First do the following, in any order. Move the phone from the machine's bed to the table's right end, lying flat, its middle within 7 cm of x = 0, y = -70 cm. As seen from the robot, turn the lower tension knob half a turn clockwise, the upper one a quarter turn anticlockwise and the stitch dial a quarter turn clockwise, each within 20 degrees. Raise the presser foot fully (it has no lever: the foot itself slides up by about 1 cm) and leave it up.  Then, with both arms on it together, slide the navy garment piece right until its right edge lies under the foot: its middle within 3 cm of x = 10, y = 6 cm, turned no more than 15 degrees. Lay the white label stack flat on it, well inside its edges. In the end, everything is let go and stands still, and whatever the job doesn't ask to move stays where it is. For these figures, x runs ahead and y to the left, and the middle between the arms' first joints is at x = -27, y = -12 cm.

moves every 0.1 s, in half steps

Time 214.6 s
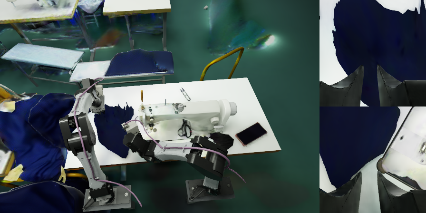C557 R462721338450559563581506559024 L412727384498594534599497512021

R436522501501484494500 L487532507490508503500
R423520506501484494500 L490524501492506503500
R409528510501482494500 L490524503492506503500
R438532499499484492500 L492524497492506503500
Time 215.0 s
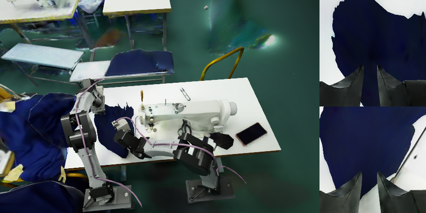C557 R450723342448559562578504562024 L411730385499595531599497512021

R450544496497484488500 L493530493490506503500
R452548494497486488500 L495530492490506503500
R452548494497486490500 L495528492490506503500
R475556488495488488500 L495532490490508503500
